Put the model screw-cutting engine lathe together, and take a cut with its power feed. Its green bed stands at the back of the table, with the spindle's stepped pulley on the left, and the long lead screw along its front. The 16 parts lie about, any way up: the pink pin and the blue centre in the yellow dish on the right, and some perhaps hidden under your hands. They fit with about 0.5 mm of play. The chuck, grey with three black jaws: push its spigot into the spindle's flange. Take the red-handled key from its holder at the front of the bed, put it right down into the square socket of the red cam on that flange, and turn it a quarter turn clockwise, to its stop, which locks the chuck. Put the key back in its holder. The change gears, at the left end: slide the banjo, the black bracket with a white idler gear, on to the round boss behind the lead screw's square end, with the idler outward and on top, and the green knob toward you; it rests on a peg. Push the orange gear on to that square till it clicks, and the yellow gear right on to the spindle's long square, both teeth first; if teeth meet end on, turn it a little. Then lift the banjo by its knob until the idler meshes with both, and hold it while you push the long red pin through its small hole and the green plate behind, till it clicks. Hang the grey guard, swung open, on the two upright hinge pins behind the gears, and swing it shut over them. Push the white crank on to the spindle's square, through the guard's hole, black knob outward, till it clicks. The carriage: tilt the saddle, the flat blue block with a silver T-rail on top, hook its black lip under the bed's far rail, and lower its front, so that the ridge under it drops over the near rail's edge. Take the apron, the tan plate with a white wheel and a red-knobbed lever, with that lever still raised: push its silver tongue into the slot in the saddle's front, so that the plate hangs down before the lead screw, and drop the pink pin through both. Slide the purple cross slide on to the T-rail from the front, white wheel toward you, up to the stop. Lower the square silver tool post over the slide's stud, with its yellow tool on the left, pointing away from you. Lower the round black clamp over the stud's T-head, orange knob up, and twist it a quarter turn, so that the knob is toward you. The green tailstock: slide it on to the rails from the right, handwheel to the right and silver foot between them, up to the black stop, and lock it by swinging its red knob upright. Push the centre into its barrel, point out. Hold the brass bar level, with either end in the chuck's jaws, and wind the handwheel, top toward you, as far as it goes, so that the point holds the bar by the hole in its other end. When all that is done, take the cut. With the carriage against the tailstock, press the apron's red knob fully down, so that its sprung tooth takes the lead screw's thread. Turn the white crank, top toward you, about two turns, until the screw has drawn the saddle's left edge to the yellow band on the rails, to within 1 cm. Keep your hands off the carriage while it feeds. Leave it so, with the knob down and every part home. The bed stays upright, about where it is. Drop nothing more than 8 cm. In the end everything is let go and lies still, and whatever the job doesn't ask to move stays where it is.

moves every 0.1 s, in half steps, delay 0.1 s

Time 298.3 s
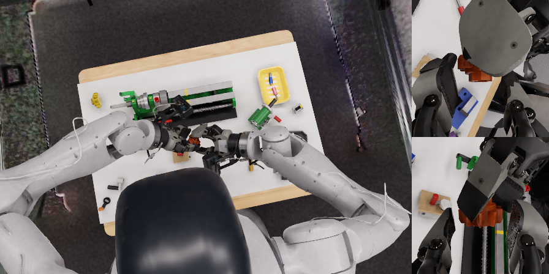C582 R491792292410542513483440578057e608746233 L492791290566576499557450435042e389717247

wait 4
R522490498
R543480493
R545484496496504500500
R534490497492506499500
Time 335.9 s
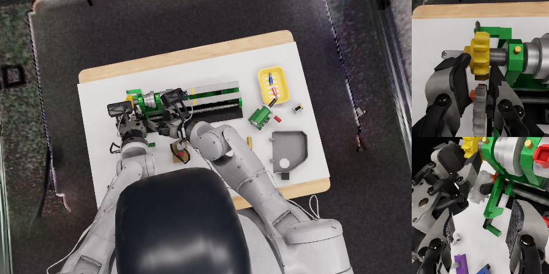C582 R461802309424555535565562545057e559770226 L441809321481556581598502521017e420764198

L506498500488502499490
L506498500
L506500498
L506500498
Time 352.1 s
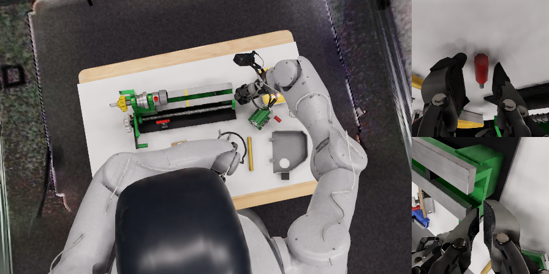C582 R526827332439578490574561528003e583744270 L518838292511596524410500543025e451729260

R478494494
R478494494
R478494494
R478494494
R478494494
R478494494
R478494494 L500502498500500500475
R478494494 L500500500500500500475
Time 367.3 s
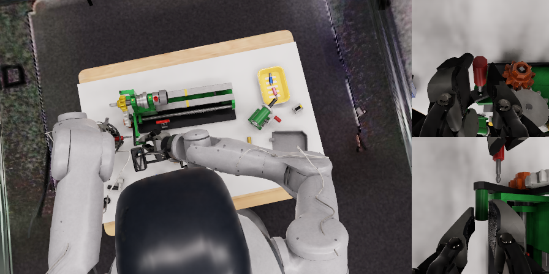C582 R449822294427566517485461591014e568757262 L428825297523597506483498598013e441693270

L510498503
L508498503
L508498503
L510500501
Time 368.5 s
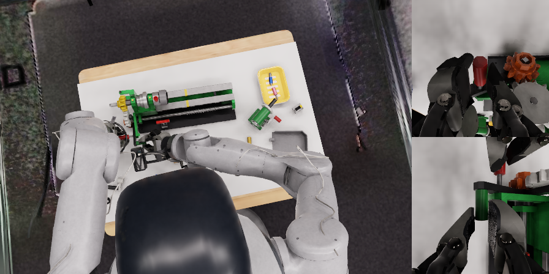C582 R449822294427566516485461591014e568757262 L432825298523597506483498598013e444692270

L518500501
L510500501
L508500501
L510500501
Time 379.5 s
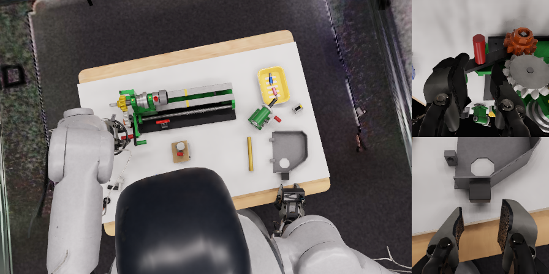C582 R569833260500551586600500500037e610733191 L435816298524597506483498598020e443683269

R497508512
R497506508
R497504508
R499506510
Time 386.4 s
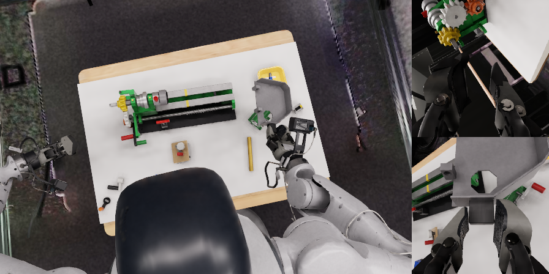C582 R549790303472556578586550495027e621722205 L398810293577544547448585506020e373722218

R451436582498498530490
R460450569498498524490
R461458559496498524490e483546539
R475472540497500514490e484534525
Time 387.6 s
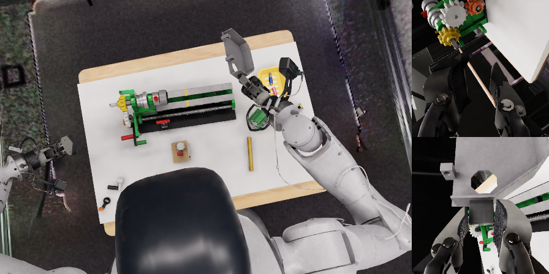C582 R525769334446546570554583487027e610745228 L398810293577544547448585506020e373722218

R463476535497500516490
R451482540492500521490
R442476547490498523490
R459480533493498515490
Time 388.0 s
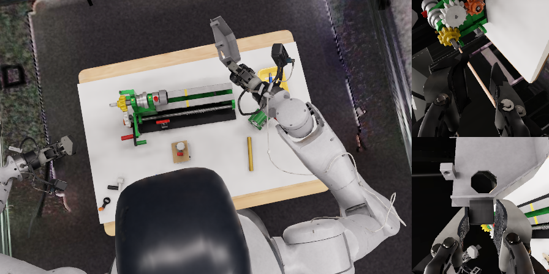C582 R516765341441543568543589482027e602751236 L398810293577544547448585506020e373722218

R459480533495500516490
R447486536490500519490
R436484541488498523490
R456484529493498515490
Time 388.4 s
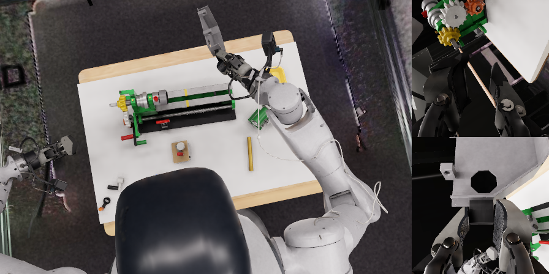C582 R507762349436539566532592477027e593756244 L398810293577544547448585506020e373722218

R454488528493500515490
R441490533488500519490
R431488537486500521490
R452488524491500513490
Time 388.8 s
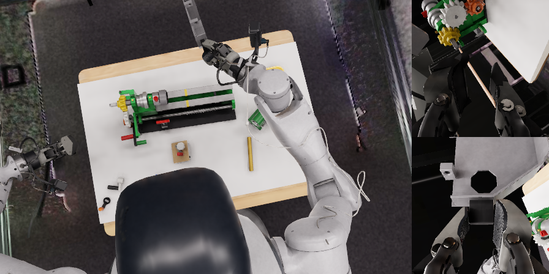C582 R497760355432536563521593470027e583758250 L398810293577544547448585506020e373722218

R450492520491500513490
R440496527487500515490
R426496528484500519490
R448494520491500513490
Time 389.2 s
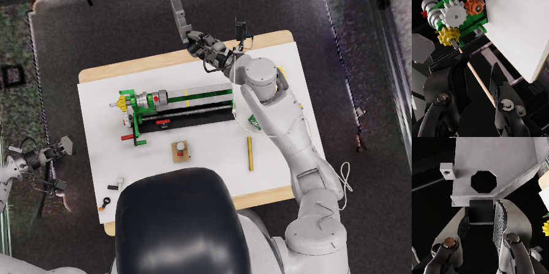C582 R487759361429534561511592462027e572759256 L398810293577544547448585506020e373722218

R447498514489500511490
R436502519483502513490
R422500520481500516490
R445498512489500511490e464488523
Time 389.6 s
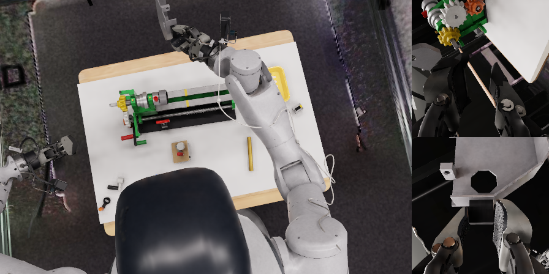C582 R476760365427534559503588452027e561759261 L398810293577544547448585506020e373722218

R447502510487502509490e464488519
R437510511481502509490
R421508508479502512490
R445500506487502511490
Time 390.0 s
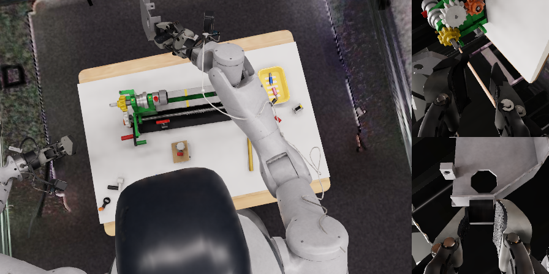C582 R464762367426536556496582442026e552756264 L398810293577544547448585506020e373722218

R448504502485502509490
R438514501479506508490
R424512496475504508490
R423512490475506508490
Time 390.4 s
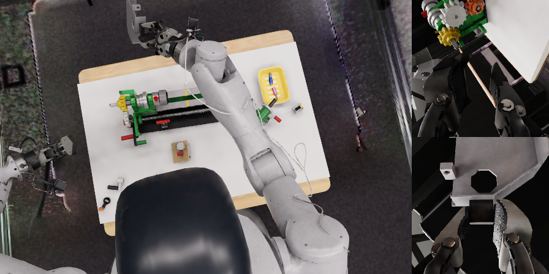C582 R453765368426539554490573433026e540754266 L398810293577544547448585506020e373722218

R427514488475508508490
R431516484475506506490
R435516481476508504490e457472507
R434516475474510504490e457470505
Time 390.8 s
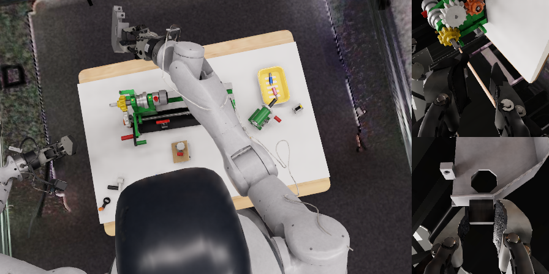C582 R440769366428546551482559421026e528749266 L398810293576544547448585506020e373722218

R446518476478506500490
R448516470478508500490
R447520466474514500490
R453514466478508502490
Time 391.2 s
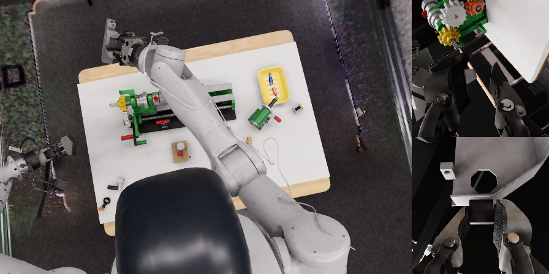C582 R430774361432556548476545414026e521744266 L398810293576544547448585506020e373722218

R455514460478510500490e476482498
R459520459474516498490e474478496
R465516463482506497490
R467512459480510498490
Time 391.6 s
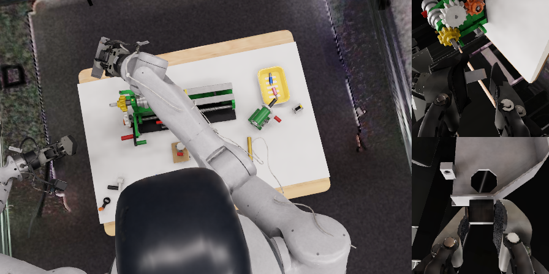C582 R422779353437564544468530410026e514740264 L398810293576544547448585506020e373722218

R470518451474520496490
R469512457482510499490
R479512460487510493490
R482520450477520492490
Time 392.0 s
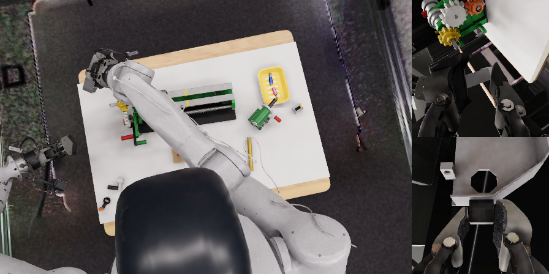C582 R417782345443572540459517410026e511737263 L398810293576544547448585506020e373722218

R485512463487510493490
R491510467489512493490
R490516449481524492490
R491520439481526488490
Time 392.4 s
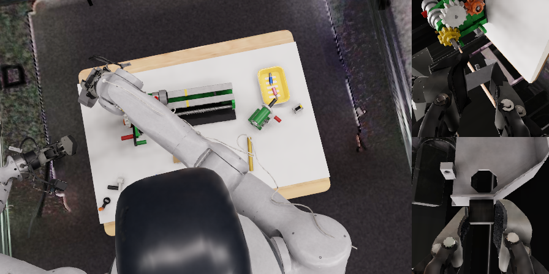C582 R415786336451580535447505415026e510734264 L398810293576544547448585506020e373722218

R494514445483524489490
R500506472493514491490
R518502495500504494490
R532506499498504496490
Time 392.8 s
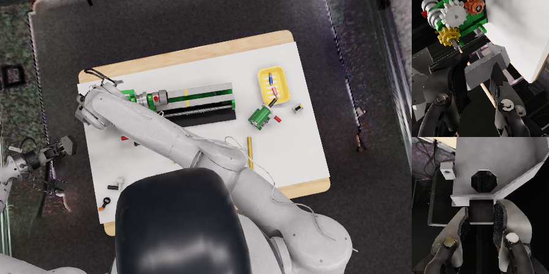C582 R414789326460586532436499423026e509731266 L398810293576544547448585506020e373722218

R526508502
R522508506
R524504506e531512519
R528506506e532510521
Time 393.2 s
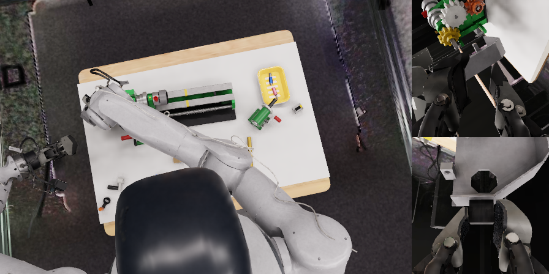C582 R418789325461587532435499424026e513735267 L398810293576544547448585506020e373722218

R525504512
R519502510
R518504505
R518506505
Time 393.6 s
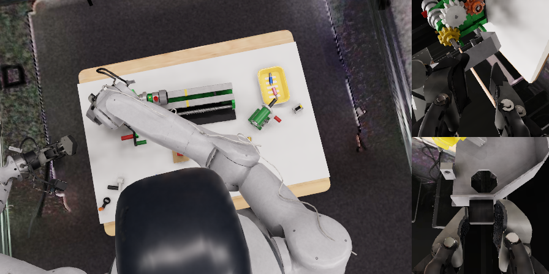C582 R422790326462587532435500424026e518737270 L398810293576544547448585506020e373722218

R518506505
R512504503
R506502502
Re507494509
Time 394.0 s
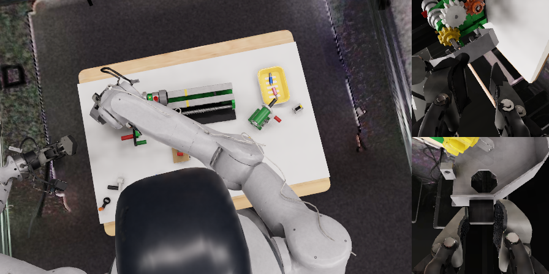C582 R424790327462587532435500424026e520738270 L398810293576544547448585506020e373722218

Re507494509
R505500508
R504500506
R502500504
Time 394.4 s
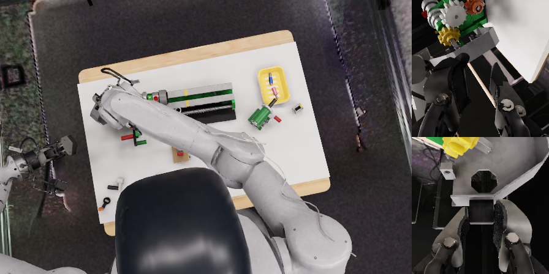C582 R425791327462587532435499424026e521738271 L398810293576544547448585506020e373722218

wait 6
R500502500
R500506502
R500508502
R500510498
R498508496
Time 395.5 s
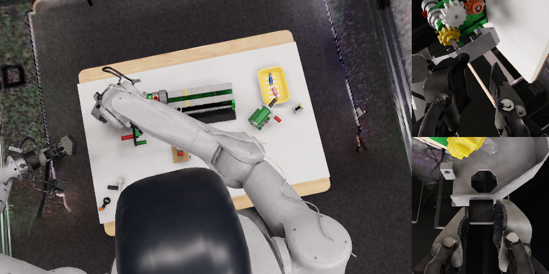C582 R425791328462587533434500425026e521738271 L398810293576544547448585506020e373722218

R498510494
R498514496
R498520496
R500500500500500500490
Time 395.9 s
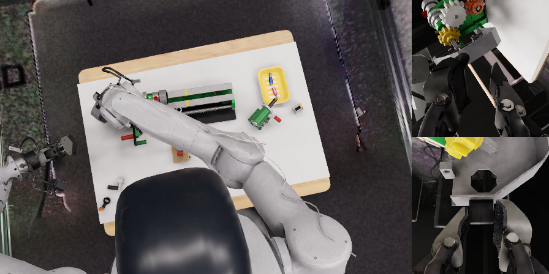C582 R424792328461586534434500425026e521738271 L398810293576544547448585506020e373722218

R500500500
hold
hold
R502502494
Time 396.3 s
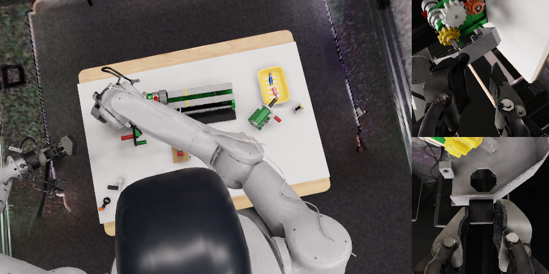C582 R424792328461586534434500425026e520738271 L398810293576544547448585506020e373722218

R505502490496500498490
R505502490
R504502494
R502504494
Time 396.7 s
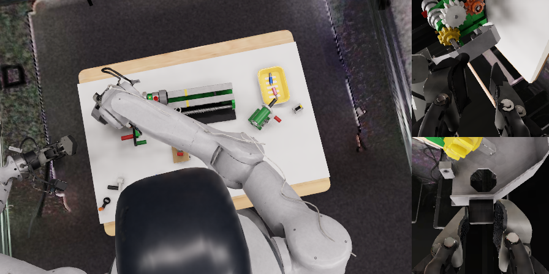C582 R425792327462587533434500424026e520738271 L398810293576544547448585506020e373722218

R500504494
R498506496
R498506496e503492508
R498506498e503492508
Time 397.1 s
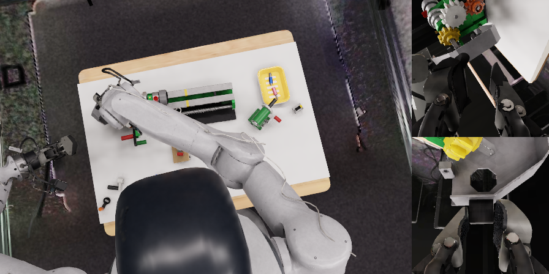C582 R424792327462586532434499425026e521738271 L398810293576544547448585506020e373722218

R506506504
R506504502
R506504500
R506506500
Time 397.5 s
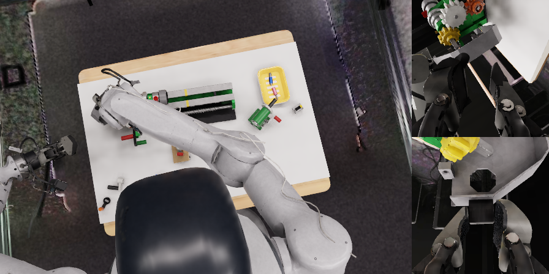C582 R424792327462587532435499424026e521737272 L398810293576544547448585506020e373722218

R504506498
R504508498
R504508496
R504508498
R504508500e503494508
